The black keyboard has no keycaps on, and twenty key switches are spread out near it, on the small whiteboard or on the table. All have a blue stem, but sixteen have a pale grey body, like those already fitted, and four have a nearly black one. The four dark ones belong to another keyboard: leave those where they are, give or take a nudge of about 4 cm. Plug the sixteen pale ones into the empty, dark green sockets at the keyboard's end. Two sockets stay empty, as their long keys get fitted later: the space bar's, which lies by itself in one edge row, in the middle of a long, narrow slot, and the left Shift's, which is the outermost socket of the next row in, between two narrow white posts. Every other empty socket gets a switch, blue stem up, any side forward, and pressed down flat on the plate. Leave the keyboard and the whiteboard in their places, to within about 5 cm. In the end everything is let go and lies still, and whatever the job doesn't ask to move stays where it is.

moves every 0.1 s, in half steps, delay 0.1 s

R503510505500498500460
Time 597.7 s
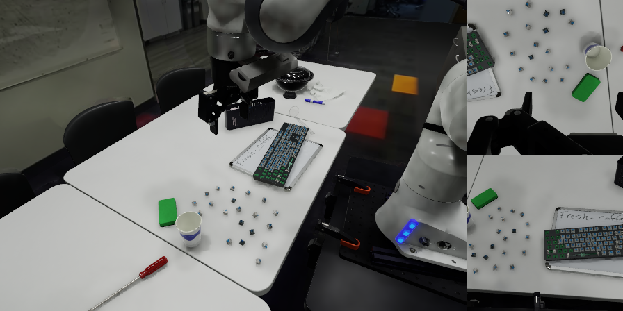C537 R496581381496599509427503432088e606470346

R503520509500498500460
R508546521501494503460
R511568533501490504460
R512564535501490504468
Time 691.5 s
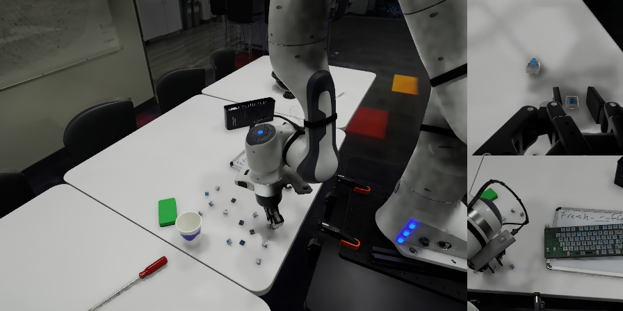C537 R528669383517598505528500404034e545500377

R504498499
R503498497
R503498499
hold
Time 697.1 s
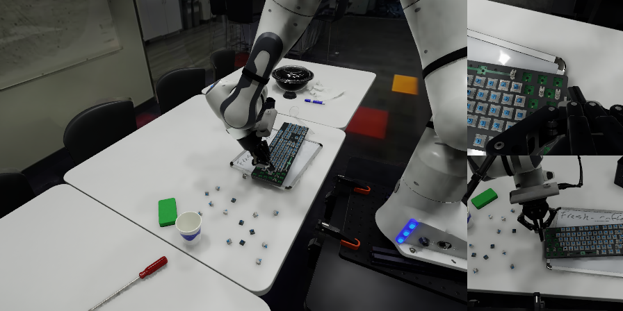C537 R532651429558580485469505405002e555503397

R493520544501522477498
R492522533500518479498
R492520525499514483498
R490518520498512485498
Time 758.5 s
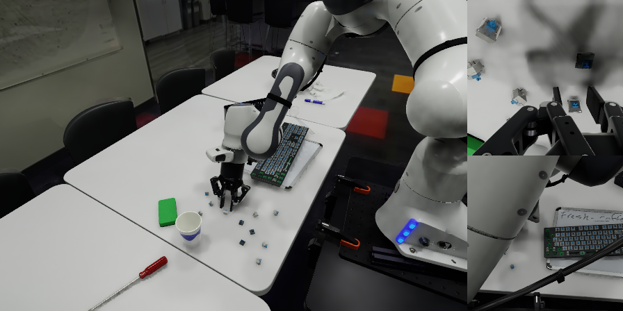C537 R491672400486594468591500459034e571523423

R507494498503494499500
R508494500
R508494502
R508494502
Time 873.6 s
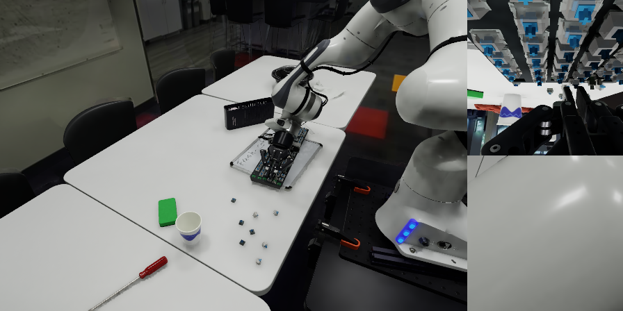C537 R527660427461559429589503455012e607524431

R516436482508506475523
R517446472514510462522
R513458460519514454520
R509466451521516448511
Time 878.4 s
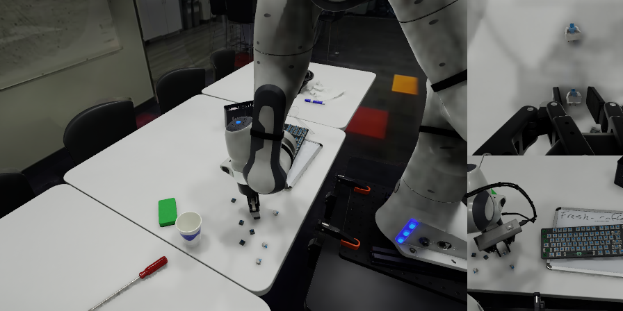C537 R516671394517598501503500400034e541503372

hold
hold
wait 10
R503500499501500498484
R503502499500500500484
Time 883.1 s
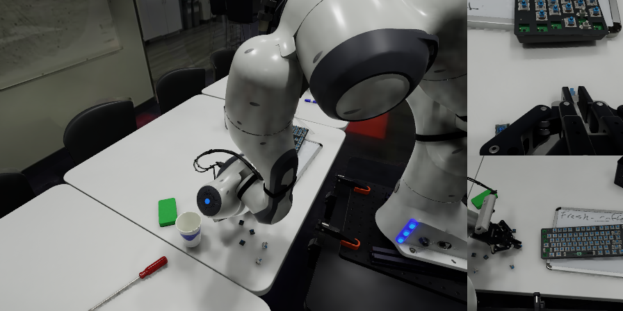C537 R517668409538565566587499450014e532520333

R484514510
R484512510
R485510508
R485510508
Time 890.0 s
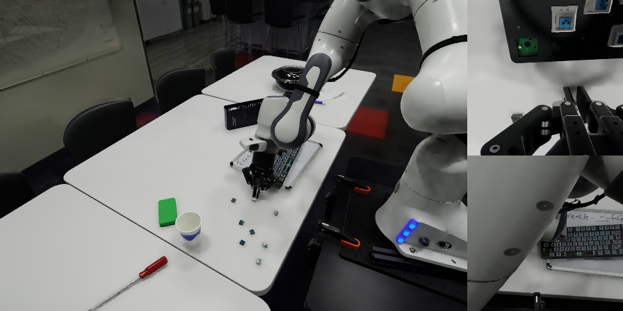C537 R517671414484594470588500452007e587516425

hold
hold
R499500497
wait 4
R498500499500500500494
R500500500500500500494
R500500500500502500495
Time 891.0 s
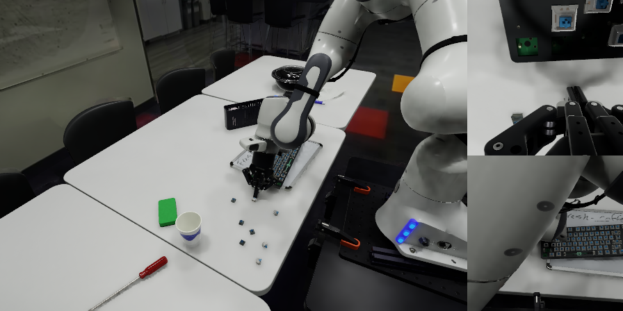C537 R516671413484594470588500452002e587516425

hold
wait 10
R500456500
R500410500
R504384501505498497498
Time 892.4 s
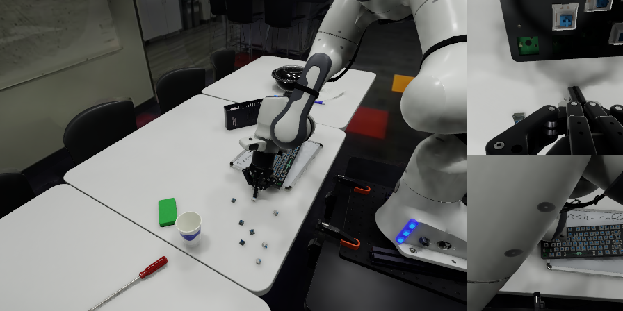C537 R514669413482594470587500451002e588513424

R518374504513496492498
R533404508529494482498
R537434508540494473498
R536460511550494468498
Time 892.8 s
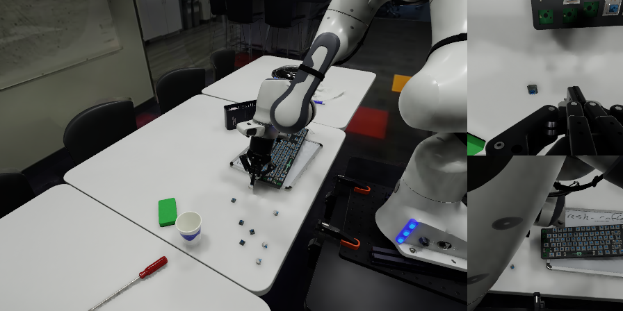C537 R515656415486596476587501451002e587503416

R529470522556494467498
R520472529559494472498
R516470535558494474498
R516472535556494476498
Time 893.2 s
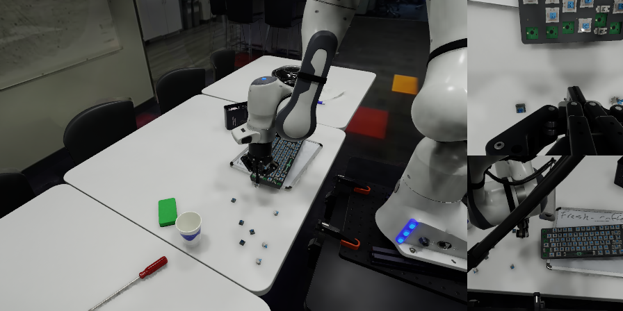C537 R519655417504600502588498453002e571494400

R516476535554494475498
R517482539555494473498
R515484545555494473498
R512486550556494474498e454506446
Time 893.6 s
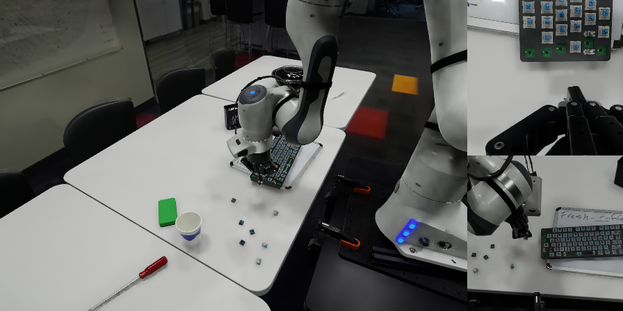C537 R522654419516595526589497455002e560491386

R508488549556494474498e453516456
R507492550555494473498
R503498549555494473498
R502500547555494473498
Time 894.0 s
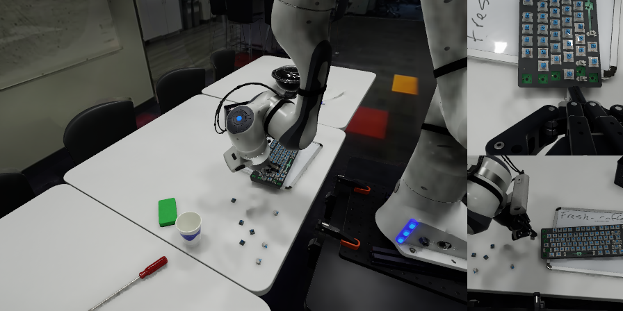C537 R525652424529582550589495455002e553493379

R500502546555494473498
R496508545552492474498
R494512544550492476498
R491518541542492480498
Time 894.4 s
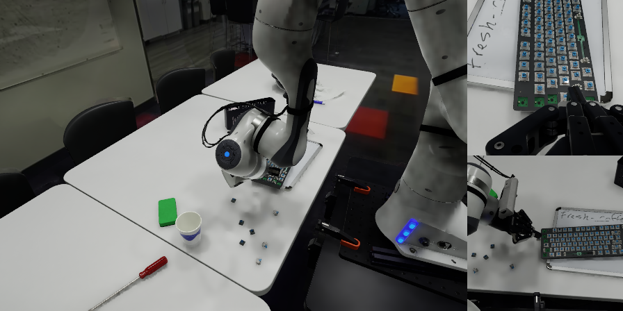C537 R528652427539563567589493455002e544500374

R490520539535494484498
R489518534526494489498
R488514532521496492498
R487512527516496495498
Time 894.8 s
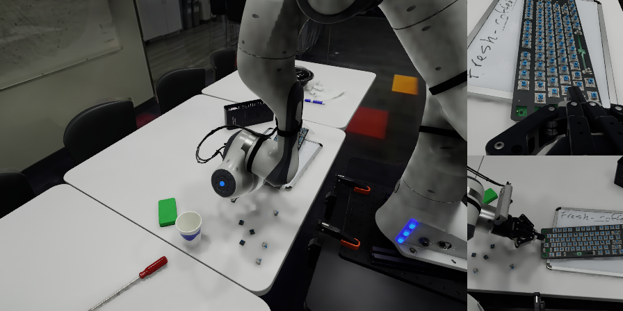C537 R528656429542551575589492455002e537508371

R486508525514496496498
R487506521511496499498
R488502519509496499498
R488498517506496500498
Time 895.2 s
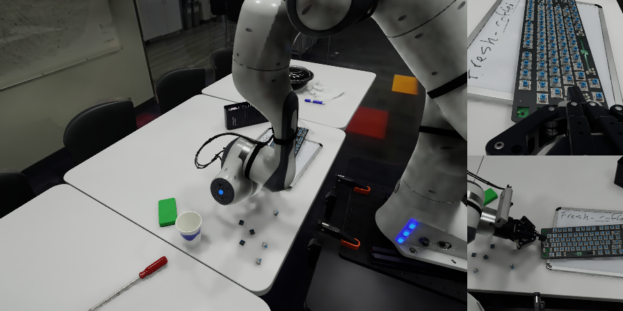C537 R528658430543548576589492455002e535511371

R486496517506496500498
R486494517506496500498
R488494517506496500498
R489494515506496500498
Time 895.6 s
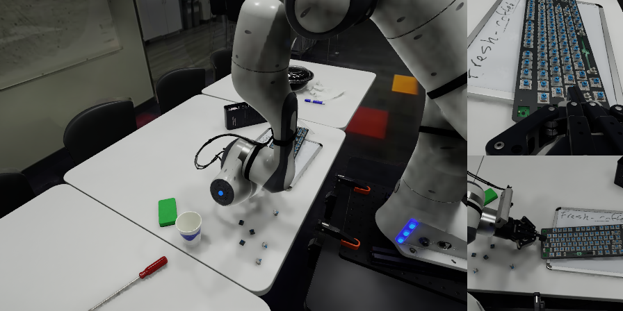C537 R528658431543548577589492455002e534512370

R489496513506496500498
R491496510
R494498506
hold
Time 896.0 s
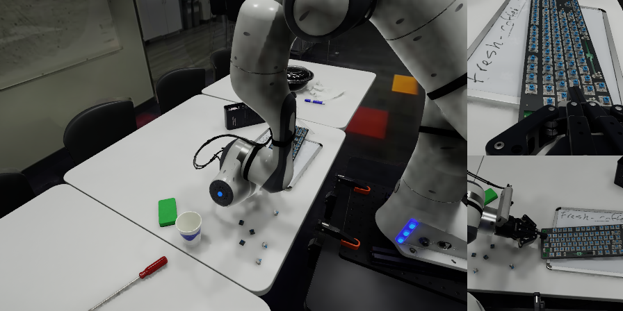C537 R527657432542546578590493456002e534513370

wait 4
R501502498
R499506497497502501498
R499508497
R499510497
R499514497
R499516497
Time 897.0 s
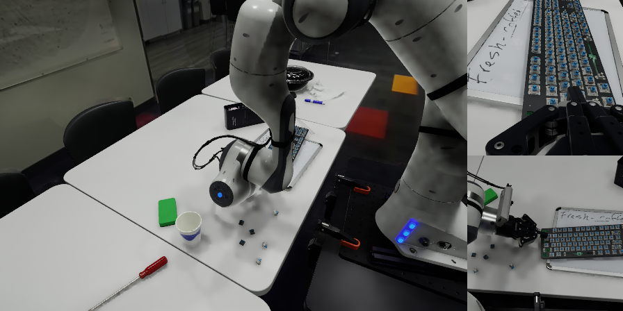C537 R526657433542545579590494456002e534513370

R499516497
R501516496
R501516496
R501514496
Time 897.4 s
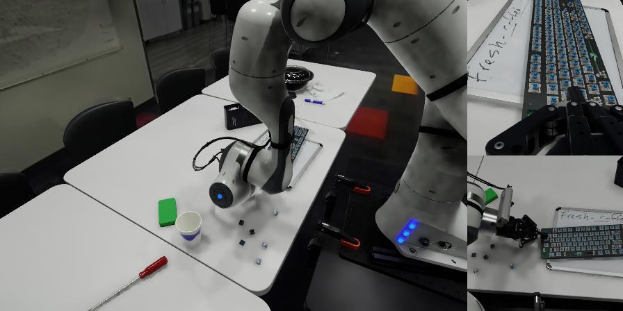C537 R526659433542545579590494456002e533514370

R499514496
R499512496
R499512496
R499510496
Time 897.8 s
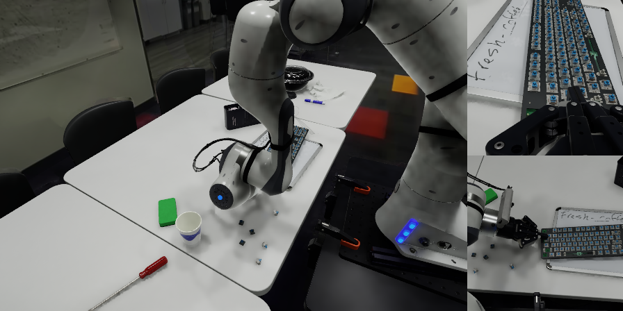C537 R526659433542545579590494456002e533515370

R499510496
R499508496
R499508496
R499508496
R499508496
R499508496
R499508496
R499508496
R499508496
R497504495
R496498492
R495502494
R495504494
R495506494
R496508492
R498508493
R498508493
R498508493
R498508493
R498508493
R498508493
R498508493
R498508493
R500502494
R502496494
R502496494
R502496494
R502500494
R500502494
R500504494
R500506494
R500506494
R500508494
R500508494
R500508494
R500508494
R500508494
R500508494
R500508494
R500508494
R500508494
R502502494
R502496494
R502496494
R502496494
R502500494
R502502494
R502504494
R502506494
R502506494
R500508494
R500508494
R500508494
R500508494
R502508494
R502508494
R502508494
R502508494
R502508494
R502502494
R502496494
R502496494
R502496494
R502500494
R502502494
R502504494
R502506494
R502506494
R502508494
R502508494
R502508494
R502508494
R502508494
R502508494
R502508494
R502508494
R502508494
R502502494
R502496494
R502496494
R502496494
R502500494
R502502494
R502504494
R502506494
R502506494
R502508494
R502508494
R502508494
R502508494
R502508494
R502508494
R502508494
R502508494
R502508494
R504502495
R506496494
R506498494
R506498494
R504500493
R504502493
R504504493
R504506493
R504506493
R504508493
R504508493
R504508493
R504508493
R504508493
R504508493
R504508493
R504508493
R504508493
R504502495
R502496494
R502496494
R502496494
R502500494
R502502494
R502504494
R502504494
R502506494
R502508494
R502508494
R502508494
R502508494
R502508494
R502508494
R502508494
R502508494
R502508494
R501500496
R503494499
R503488499
R503482499
R501482496
R502482494
R506480495
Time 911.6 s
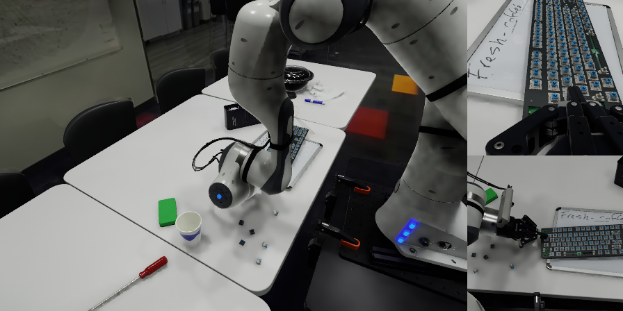C537 R525660432541547578590495456002e533515370

R507478498
R509476499
R509476499
R509476499
R509478499
R509480499
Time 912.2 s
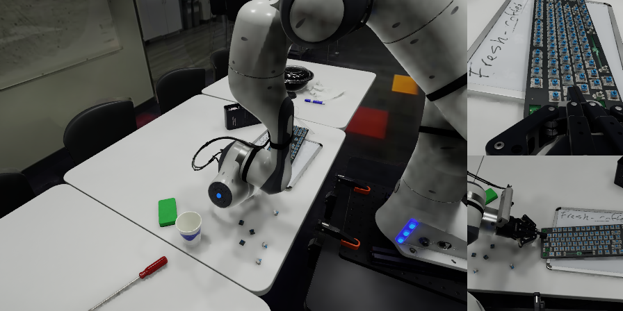C537 R525659432541547578590495456002e533514370

R511484497
R509490499
R507496498
hold
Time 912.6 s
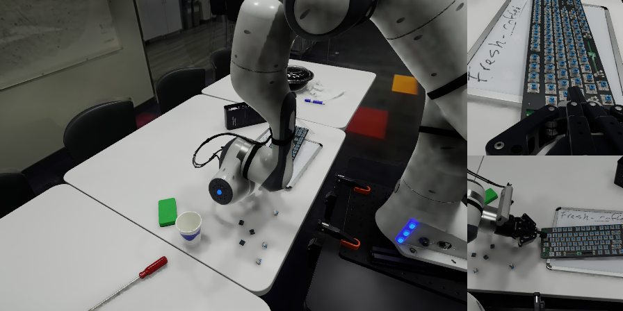C537 R526657432542547578589494456002e534512370

hold
hold
R497502503
R497504503
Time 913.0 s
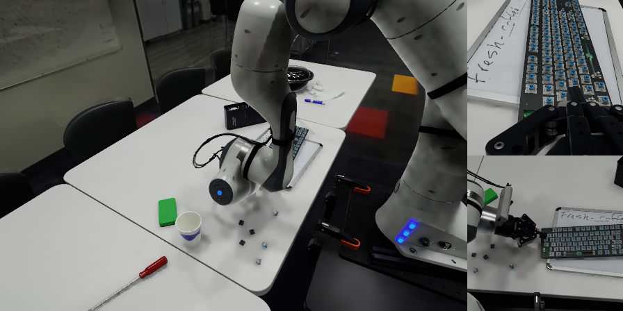C537 R526657432542547578589494456002e534512370

R497504503
R497504501
R497504501
R497504501
R497504501
R497504501
R497504501
R497504501
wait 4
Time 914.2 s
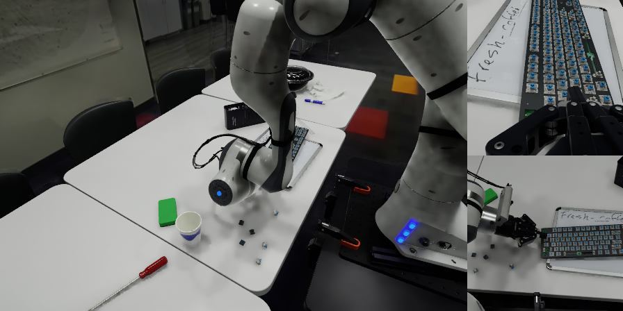C537 R526657432542547578589493456002e534513370

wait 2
R499500502
R499504504
R499506504
R499508504
R499510502
R499510502
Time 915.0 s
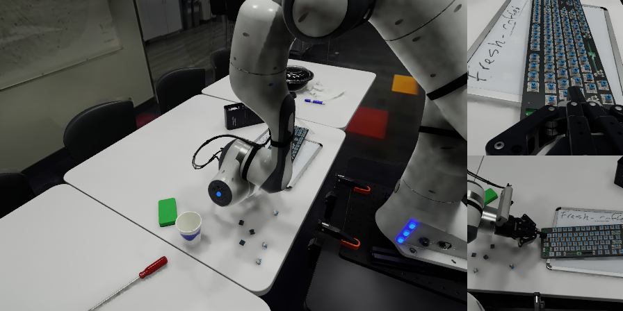C537 R526658432542546578589493456002e534513370

R501510503
R501510503
R501510503
R499510502
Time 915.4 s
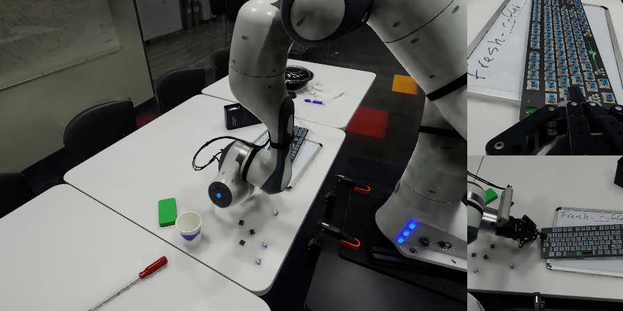C537 R526659432542546578589493456002e533514370

R499510502
R499508502
R499506502
R500504500
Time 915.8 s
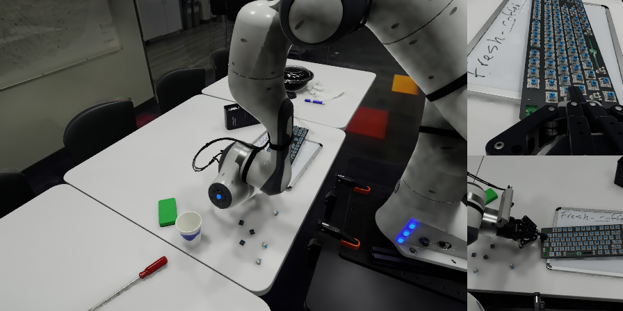C537 R526660432542546578589493456002e533515370

hold
hold
hold
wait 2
R495502496
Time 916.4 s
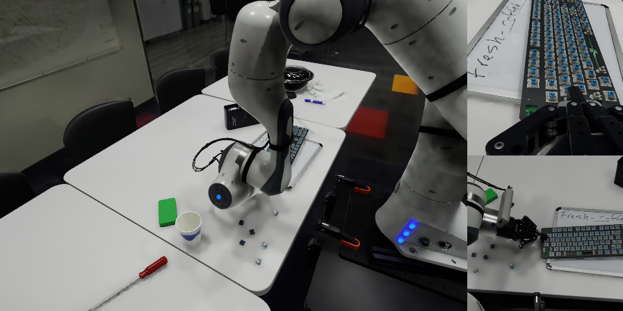C537 R526660432542546578589493455002e533515370

R492502493
R488502492
R488502490
R490502491
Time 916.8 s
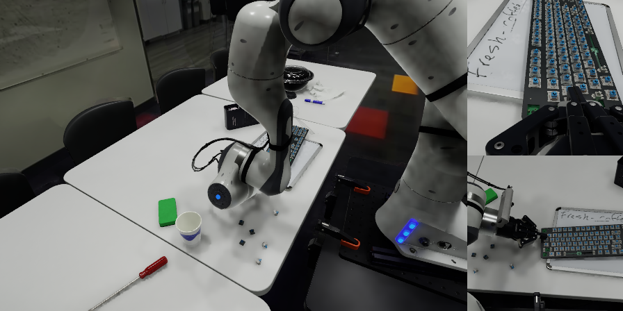C537 R525660432542546578589494455002e533515370

R492500491
R492502491
R492502491
R495502494
R497504497
R497506497
R499508497
R499508497
R499508497
R499508497
R499508497
R499506497
R499506497
R499506497
R499506497
R497502501
R498498506
R496498507
R493500508
R493500508
R494500506
R494500505
R493500502
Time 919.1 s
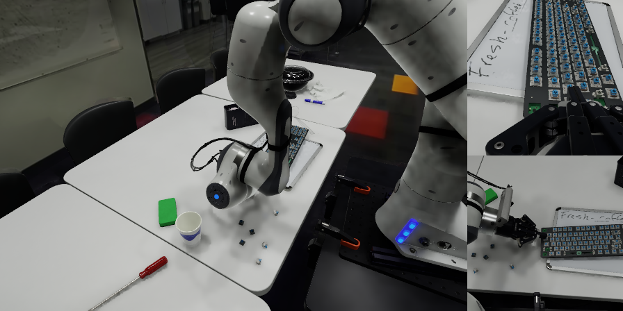C537 R524660432542546578589494455002e533516370

R495502503
R496504501
R498506499
R500506500
R500506500
R500506500
R500506500
R500506500
R500506500
R500506500
R500506500
R500506500
R500502500501502498498
R500496500
hold
